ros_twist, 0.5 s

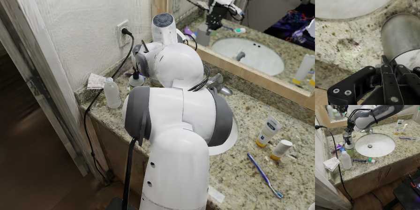R 743 386 102, 36 13 -92, -35 94 0, 6. Camera 3 -1 813, 55 33 -76, 51 -86 -1

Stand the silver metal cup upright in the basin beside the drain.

twist: {linear: {x: 0.000, y: 0.000, z: 0.019}, angular: {x: 0.00, y: 0.00, z: 0.00}}
gripper: {position: 0.000}
